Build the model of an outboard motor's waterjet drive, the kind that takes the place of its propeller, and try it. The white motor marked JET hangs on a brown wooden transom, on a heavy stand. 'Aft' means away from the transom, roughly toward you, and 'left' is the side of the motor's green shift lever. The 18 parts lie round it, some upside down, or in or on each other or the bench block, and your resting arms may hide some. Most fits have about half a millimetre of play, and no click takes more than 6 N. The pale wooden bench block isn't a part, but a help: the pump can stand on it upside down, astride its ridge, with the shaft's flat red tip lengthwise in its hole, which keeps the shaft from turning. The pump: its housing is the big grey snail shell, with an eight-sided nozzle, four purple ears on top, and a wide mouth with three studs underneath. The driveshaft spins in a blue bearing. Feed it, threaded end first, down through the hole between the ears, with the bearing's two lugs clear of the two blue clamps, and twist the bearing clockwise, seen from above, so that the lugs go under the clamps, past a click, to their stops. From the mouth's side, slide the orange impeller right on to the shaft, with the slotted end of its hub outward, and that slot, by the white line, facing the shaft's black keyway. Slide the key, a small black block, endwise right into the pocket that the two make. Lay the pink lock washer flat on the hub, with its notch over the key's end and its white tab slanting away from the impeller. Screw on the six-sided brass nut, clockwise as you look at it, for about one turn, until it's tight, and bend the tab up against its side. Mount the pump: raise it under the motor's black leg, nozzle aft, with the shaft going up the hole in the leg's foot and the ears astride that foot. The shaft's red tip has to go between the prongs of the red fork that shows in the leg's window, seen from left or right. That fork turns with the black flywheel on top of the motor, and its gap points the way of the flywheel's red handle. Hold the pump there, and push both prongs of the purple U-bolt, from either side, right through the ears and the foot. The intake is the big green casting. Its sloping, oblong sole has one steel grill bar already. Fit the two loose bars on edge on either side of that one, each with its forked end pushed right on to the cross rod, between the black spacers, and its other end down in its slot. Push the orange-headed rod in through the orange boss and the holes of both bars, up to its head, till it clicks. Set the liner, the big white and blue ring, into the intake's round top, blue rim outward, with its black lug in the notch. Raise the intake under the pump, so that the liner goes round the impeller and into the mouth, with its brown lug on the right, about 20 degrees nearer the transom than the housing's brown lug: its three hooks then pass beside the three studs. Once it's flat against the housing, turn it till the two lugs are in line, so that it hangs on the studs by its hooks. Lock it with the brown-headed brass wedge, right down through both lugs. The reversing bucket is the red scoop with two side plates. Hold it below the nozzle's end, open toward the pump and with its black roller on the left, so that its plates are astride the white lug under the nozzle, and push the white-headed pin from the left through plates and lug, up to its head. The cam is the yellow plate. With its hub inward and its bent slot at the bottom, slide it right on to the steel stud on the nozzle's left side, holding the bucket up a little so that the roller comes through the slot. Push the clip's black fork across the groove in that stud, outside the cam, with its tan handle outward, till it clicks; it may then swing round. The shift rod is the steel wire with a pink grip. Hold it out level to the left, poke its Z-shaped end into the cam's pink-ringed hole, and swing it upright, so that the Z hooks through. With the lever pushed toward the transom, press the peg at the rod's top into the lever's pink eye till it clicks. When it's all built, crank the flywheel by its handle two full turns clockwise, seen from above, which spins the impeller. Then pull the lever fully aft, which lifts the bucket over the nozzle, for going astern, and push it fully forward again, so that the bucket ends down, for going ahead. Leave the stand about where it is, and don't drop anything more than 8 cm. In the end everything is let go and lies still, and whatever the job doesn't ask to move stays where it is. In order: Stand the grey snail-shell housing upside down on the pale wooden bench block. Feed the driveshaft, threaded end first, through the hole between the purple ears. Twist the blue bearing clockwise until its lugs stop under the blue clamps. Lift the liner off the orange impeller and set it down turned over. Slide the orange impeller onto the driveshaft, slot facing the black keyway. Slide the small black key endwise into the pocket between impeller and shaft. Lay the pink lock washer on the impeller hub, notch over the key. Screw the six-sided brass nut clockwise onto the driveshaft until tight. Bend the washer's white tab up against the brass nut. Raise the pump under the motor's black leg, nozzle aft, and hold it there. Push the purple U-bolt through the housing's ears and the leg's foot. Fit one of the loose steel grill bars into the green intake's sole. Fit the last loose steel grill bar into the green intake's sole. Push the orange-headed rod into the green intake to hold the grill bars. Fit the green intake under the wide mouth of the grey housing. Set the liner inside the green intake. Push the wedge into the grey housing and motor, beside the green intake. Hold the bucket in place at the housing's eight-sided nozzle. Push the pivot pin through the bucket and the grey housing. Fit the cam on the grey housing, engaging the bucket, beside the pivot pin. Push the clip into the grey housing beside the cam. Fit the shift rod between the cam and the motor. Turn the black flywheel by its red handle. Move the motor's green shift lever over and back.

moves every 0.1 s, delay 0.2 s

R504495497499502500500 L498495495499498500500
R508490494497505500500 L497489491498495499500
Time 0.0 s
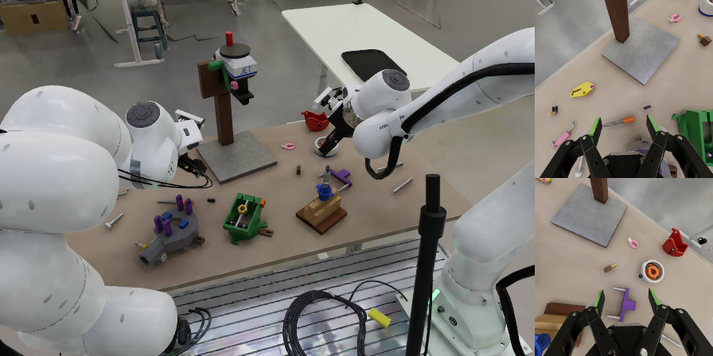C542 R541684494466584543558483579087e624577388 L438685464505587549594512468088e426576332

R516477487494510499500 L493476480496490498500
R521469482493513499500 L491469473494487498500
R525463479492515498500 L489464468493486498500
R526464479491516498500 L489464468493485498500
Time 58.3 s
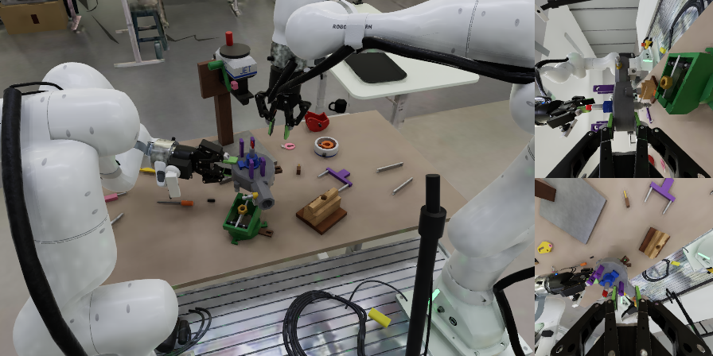C542 R505645451489598486593505463037e612577393 L477669450598504479496600501041e418588376

R531513503494496506500 L504493499505500511490
R532513503494496507500 L505492498504500511490
R531514503494495507500 L504494498504500512490
R531514503494496506500 L504493499505500511490
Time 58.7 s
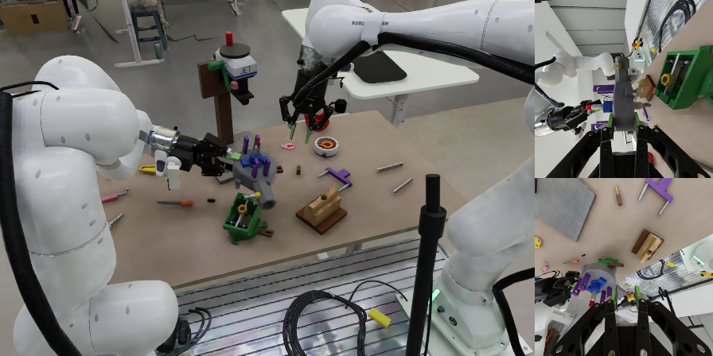C542 R518650453483596476594509468037e617577387 L479667450596518480483598507041e421584369

R530513503494496506500 L505492500505500512490
R530514502494495506500 L505493499505499512490
R530515503494496506500 L504494499505499512490
R529515503494496506500 L504494499505500511490
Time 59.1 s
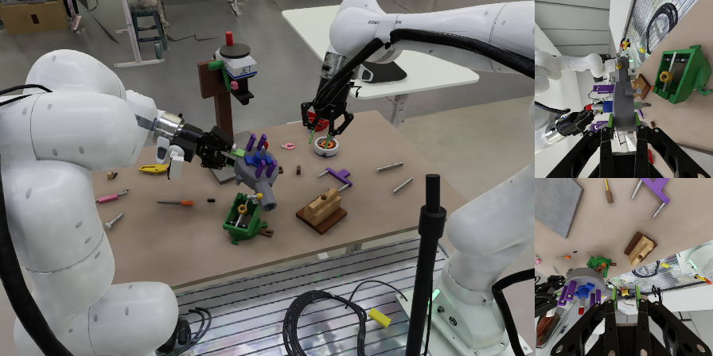C542 R531656454478592467595514474037e620577385 L481663450592535481467593514041e423580360

R529515503494496506500 L503495500505501512490
R529516503494496506500 L504494501505500512490
R528517503494496506500 L504492500505501511490
R528517503494496506500 L504493500505503511490
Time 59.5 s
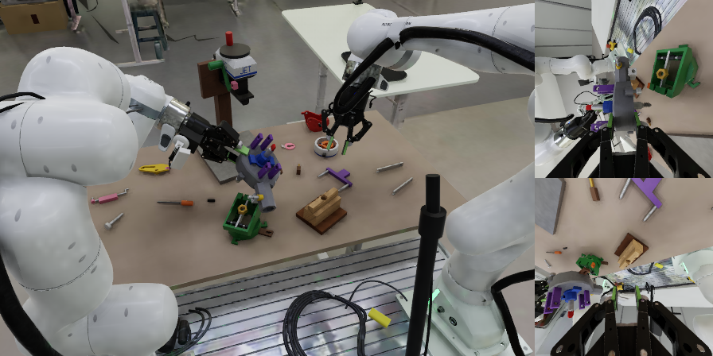C542 R543663456473586457596519478037e622577386 L483661450584552484452585521041e426578351

R527517503494497506500 L503495502505504510490
R527517504494497506500 L504494503505506509490
R527518504495496506500 L503494501504509508490
R527518504495496505500 L503493501504509507490
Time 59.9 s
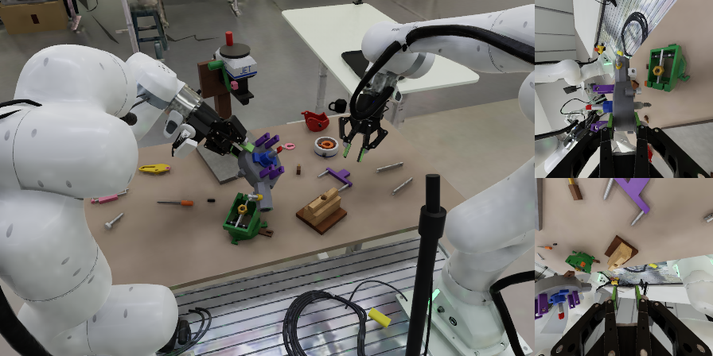C542 R555670458470580448595524481037e622577390 L485658449575564484441575530041e428577347

R528519504495496505500 L504493502504509506490
R527519503494496505500 L503495502504510506490
R527519504495496505500 L503495501504511506490
R527520504495496505500 L503494503504511505490
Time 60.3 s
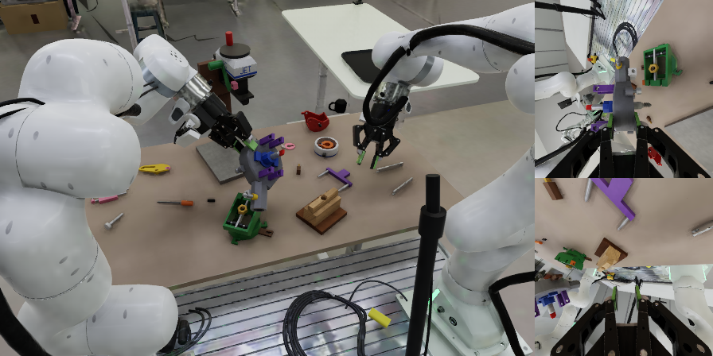C542 R566678459467574441594529484037e621577398 L486655449566572479439568542041e428577348

R526519504495496505500 L504494502505512505490
R523517503495497505500 L504495502504511505490
R518513504497498504500 L504495503506512506490
R513509503498498503500 L504494502507514506490
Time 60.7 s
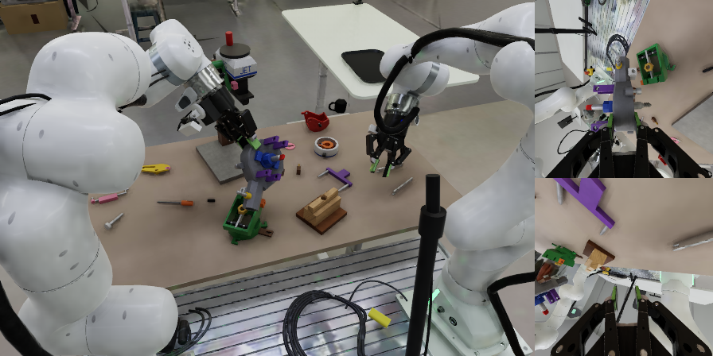C542 R577686461466566433593534487037e621578408 L488653448556578473443560556041e429578351

R507504501 L503495502505509504490
R503501500 L503495503505509504490
L502497503507513505490
R500498499 L507493502509516506490
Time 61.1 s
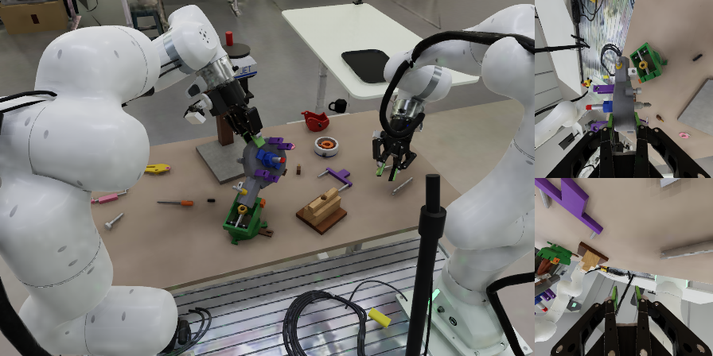C542 R582690462466563430592536488037e621579413 L490651448546584471449552569041e430578353

L508493503509516504490
L501498504505509502490
L501498503505508502490
L503497503507511503490
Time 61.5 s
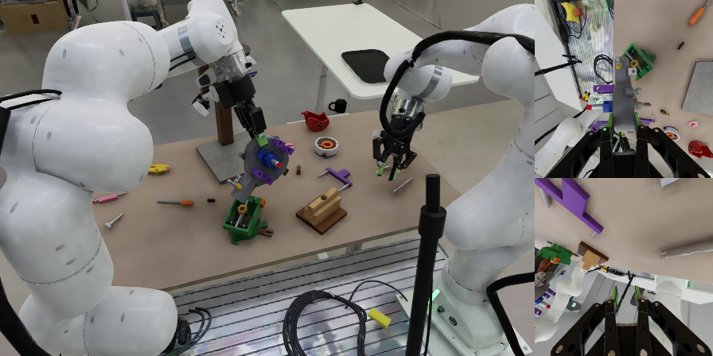C542 R582690462466563431592537488037e621579413 L493649448535590472462540583041e432579354

L505496502507510503490
L505496502507510502490
L503498504508513501490
L503497503507510502490
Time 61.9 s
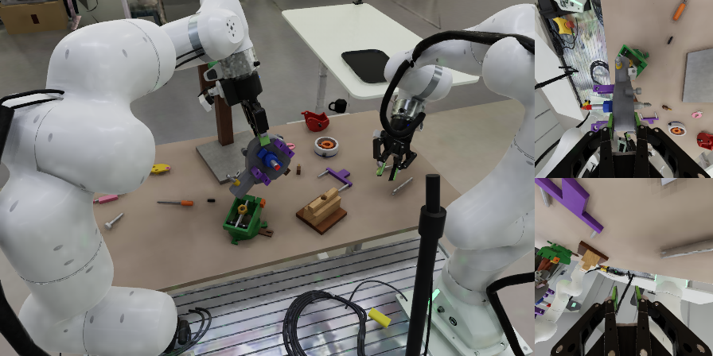C542 R582690462466563431592537488037e621579413 L494648448528593475474533591041e432579354

L502498502503503501490
L498500503
L499500503
L501500503
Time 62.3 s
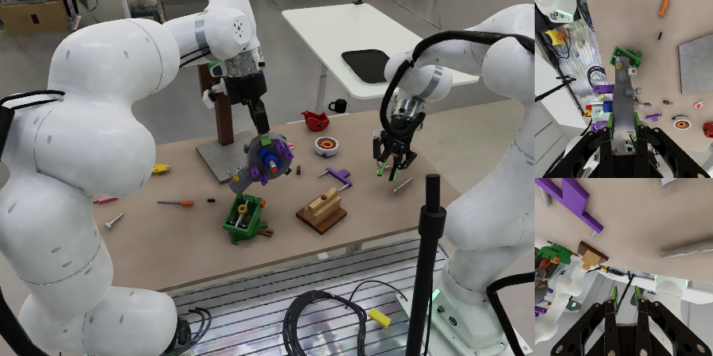C542 R582690462466563431592537488037e621579413 L495648448524594478483527595041e433578353

L501499503
L500499503
L500499503
L500500503
L500500503
L500500502
L503499502505507500490
L506497502509514501490
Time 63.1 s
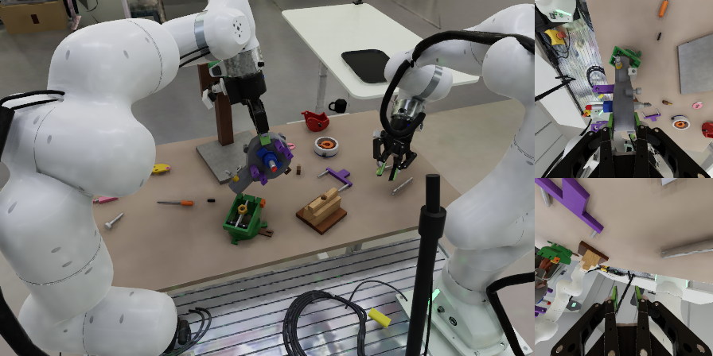C542 R582690462465563431592537488037e621579413 L495648449525594478482526595041e433578353

L507497500511516501490
L506498499510516500490
L505500501510515499490
L506500502511516499490
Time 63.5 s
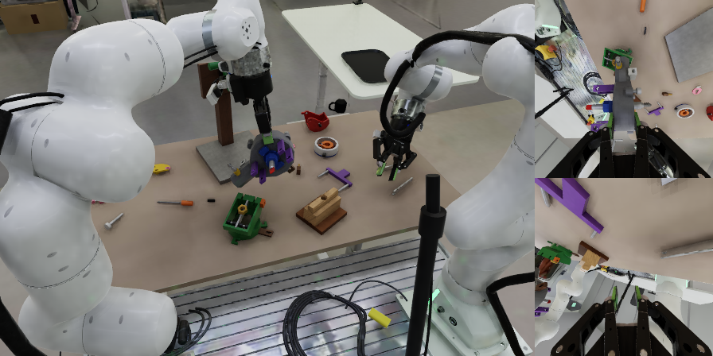C542 R582690462465563431592537488037e621579413 L498646449521597485501515599041e434578351

L507499501511516499490
L505500500510515498490
L505501501510515497490
L506501501510516496490
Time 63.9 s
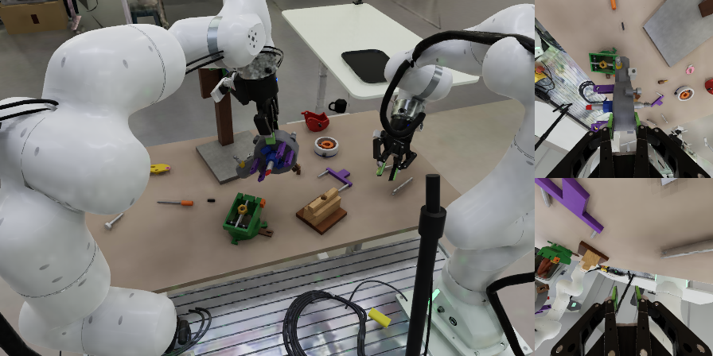C542 R582690462465563431592537488037e621579413 L500646449520598494525501597041e433577346

L508501500510516496490
L508501500509515495490
L507502501509515494490
L506502501509516494490
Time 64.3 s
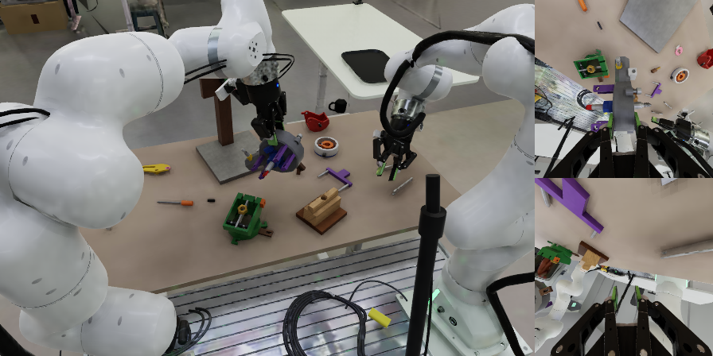C542 R582690462465563431592537488037e621579413 L503646449525597503546486588041e433577341

L507502501509516493490
L509502500508516493490
L508503500507516492490
L507503501507515492490
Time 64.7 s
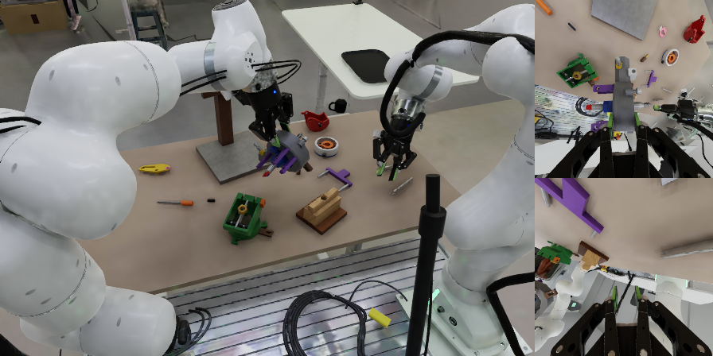C542 R582690462465563431592537488037e621579413 L506647449534594507563472572041e432576337

L507503501507515491490
L508504500507516492490
L509504500506516491490
L508504501505516491490
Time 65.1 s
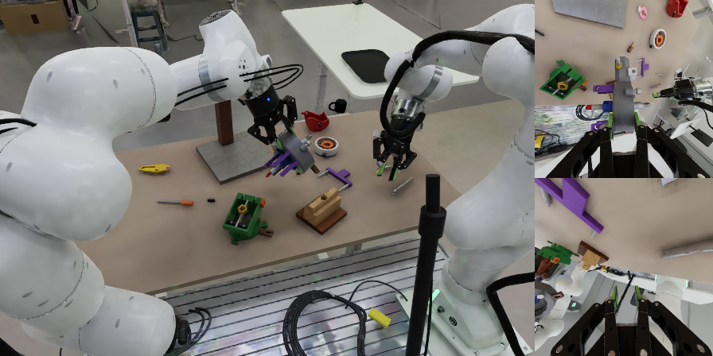C542 R582690462465563431592537488037e621579413 L509649449546589506574458552041e431576337

L508505502504516490490
L508505500504515490490
L509505500503515490490
L508505500503516490490
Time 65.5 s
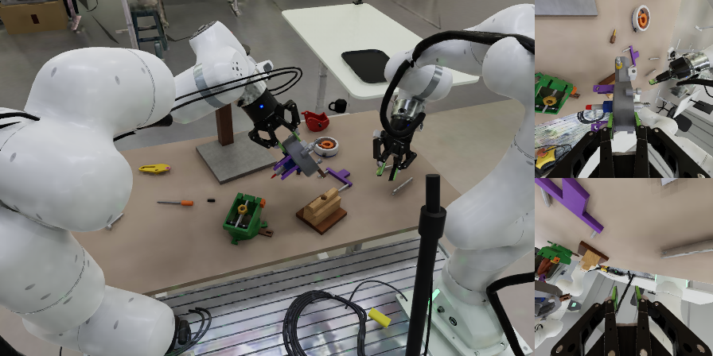C542 R582690462465563431592537488037e621579413 L513651449557582500578445531041e430576340

L508506501502516489490
L508505502501516489490
L508506500501515489490
L509506501501514488490
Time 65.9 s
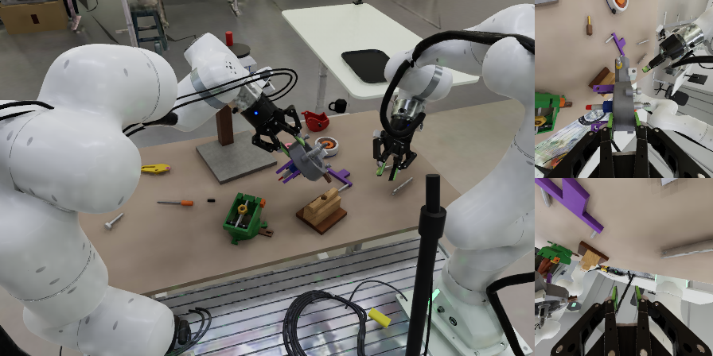C542 R582690462465563431592537488037e621579413 L516654448567573488574433511041e431577347

L509507501500510486490
L509508500499508484490
L508508501499504482490
L508508501499501481490
